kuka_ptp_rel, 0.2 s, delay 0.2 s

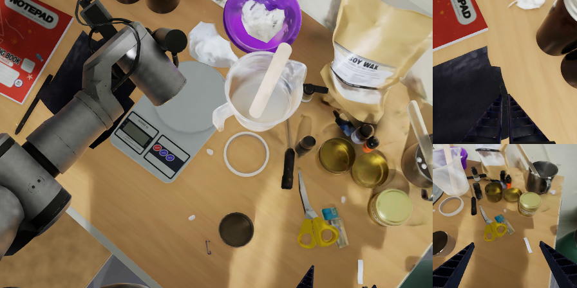R joints 49 -20 13 -142 -8 31 -87, 234 -223 132, 79 11 -60, 11 -99 -3, 103. L joints -40 18 -17 -59 -6 78 2, 479 321 27, 28 48 -83, 89 -45 5, 11. Camera 183 -19 1040, 19 8 -98, 40 -92 0

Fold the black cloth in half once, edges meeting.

L: PTP_REL {A1 2.30, A2 0.10, A3 -0.69, A4 -5.42, A5 -4.87, A6 0.19, A7 -5.82}
L: GRIP(0.0)
